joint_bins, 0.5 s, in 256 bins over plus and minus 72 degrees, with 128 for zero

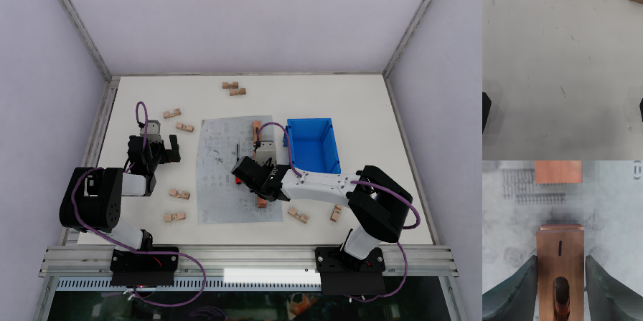R joints 59 94 55 -25 33 50, 237 -48 55, 66 3 -75, 3 -100 -1, 28. L joints -2 90 22 46 2 -1, 379 286 47, 92 -6 -38, -5 -100 4, 87. Camera -173 1 948, 48 2 -88, 1 -100 -2

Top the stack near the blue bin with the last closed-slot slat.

128 131 128 129 128 127 0 128 128 128 128 128 128 254
